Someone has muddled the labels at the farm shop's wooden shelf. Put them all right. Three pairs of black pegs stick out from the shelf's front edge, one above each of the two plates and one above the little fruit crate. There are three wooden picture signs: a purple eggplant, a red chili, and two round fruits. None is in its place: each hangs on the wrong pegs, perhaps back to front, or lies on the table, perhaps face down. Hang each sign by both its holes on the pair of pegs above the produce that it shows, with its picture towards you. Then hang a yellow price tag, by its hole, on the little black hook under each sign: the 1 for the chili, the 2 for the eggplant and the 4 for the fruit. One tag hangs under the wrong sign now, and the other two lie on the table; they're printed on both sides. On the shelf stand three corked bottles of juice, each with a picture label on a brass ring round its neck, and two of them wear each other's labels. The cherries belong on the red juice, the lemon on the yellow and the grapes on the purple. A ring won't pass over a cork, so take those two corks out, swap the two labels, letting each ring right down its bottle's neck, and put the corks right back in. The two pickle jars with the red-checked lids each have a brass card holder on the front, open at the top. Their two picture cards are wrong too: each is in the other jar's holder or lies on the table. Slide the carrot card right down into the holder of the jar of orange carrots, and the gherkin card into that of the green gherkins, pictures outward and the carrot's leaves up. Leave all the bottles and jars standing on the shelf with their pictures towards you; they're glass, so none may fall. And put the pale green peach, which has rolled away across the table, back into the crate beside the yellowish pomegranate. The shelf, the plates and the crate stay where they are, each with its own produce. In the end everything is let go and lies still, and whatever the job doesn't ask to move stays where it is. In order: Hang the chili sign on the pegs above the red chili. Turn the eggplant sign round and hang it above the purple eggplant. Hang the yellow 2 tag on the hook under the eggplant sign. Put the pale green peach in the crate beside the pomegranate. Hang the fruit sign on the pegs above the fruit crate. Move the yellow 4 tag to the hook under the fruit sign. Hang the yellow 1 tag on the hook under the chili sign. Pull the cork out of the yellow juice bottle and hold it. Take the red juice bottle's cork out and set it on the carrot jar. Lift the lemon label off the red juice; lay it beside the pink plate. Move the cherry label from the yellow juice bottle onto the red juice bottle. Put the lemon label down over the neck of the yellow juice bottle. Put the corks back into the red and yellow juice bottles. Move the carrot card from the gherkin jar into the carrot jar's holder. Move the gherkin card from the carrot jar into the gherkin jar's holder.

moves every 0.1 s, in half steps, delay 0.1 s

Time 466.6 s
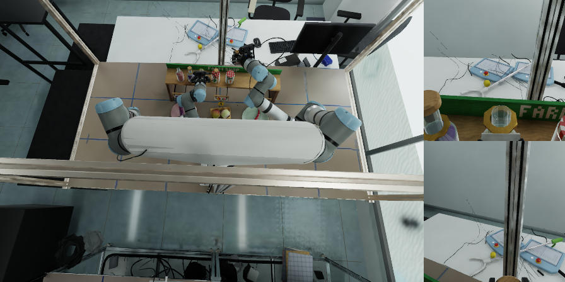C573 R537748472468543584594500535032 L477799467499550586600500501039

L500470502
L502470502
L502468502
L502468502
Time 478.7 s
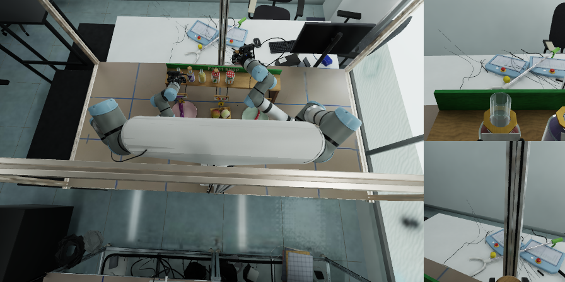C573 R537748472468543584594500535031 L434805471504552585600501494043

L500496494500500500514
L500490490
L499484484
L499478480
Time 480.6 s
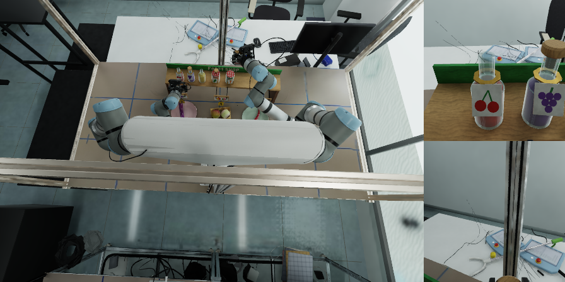C573 R537748472468543584594500535031 L438814447506557582600502491058

L522568267484512503500
L516548299486512503500
L511530353490508502500
L506516410494506500500
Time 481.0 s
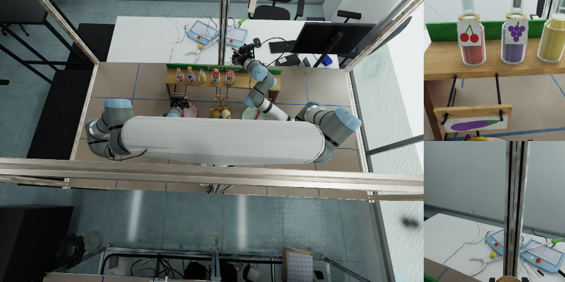C573 R537748472468543584594500535031 L441822421509562578599502486058

L502508452
L501504478
L500502490
L500500496
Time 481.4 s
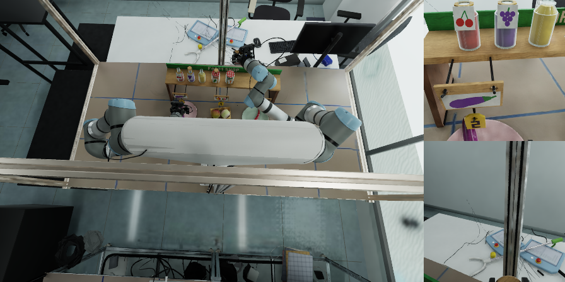C573 R537748472468543584594500535031 L441823416510563577599502485058

hold
hold
L518534491492504502500
L560618459476514507500
L614722412455528512500
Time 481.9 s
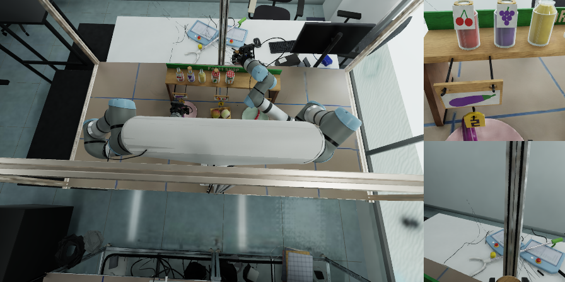C573 R537748472468543584594500535031 L442825414511564576599502484058

L606706417457528512500
L640758377445536515500
L607692403456528510500
L620708378453532512500
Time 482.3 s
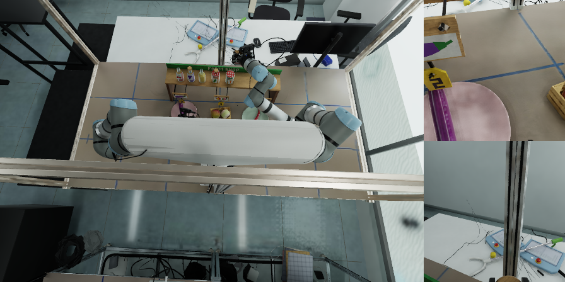C573 R537748472468543584594500535031 L456852403516579560596503471058

L605676387458530510500
L580632412468522508500
L553586441478516505500
L530548466488508503500
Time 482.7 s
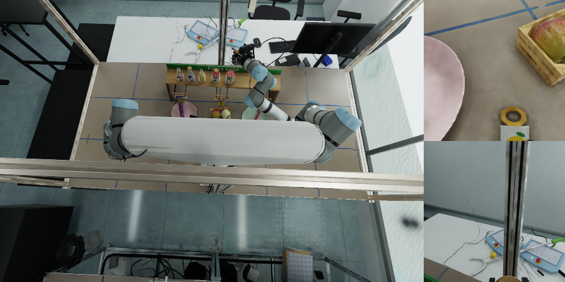C573 R537748472468543584594500535031 L467871391518587545592501461058

L515524483494504500500
L508512494
L504506498
hold
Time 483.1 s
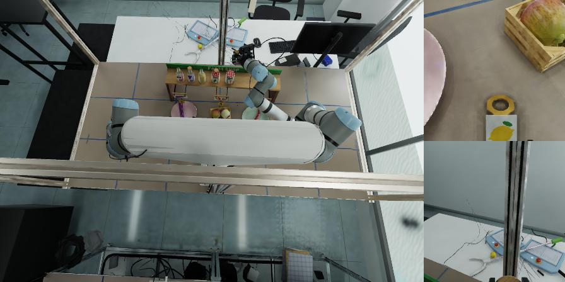C573 R537748472468543584594500535031 L469874389519589542591500459058

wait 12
L502506504
L504514510
L509520516498498502500
L511524517
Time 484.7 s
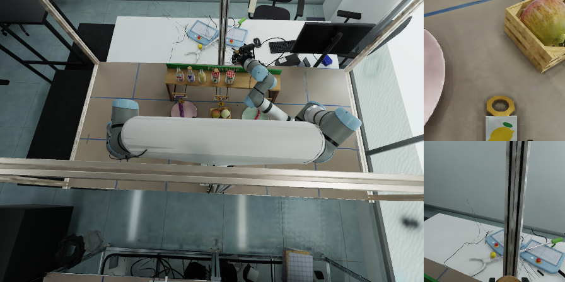C573 R537748472468543584594500535031 L469875390519589542591500459058

L513524519
L513524519
L511522515500498500500
L511518513
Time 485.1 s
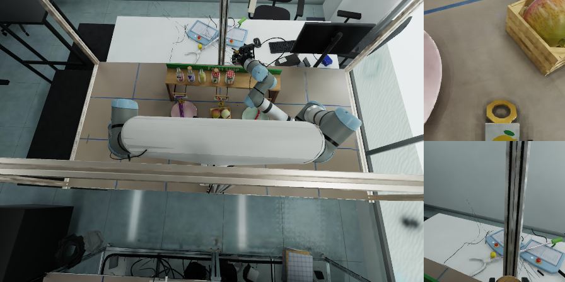C573 R537748472468543584594500535031 L470878392518589542592500460058

L508516510
L506514508
L506512508
L506512508
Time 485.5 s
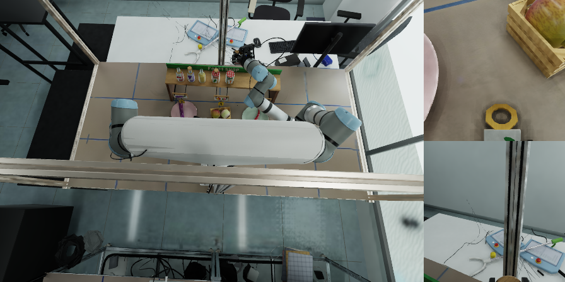C573 R537748472468543584594500535031 L471879393518589542592501461058

L506510508
L504508506
L504506504
L504504502500500500471
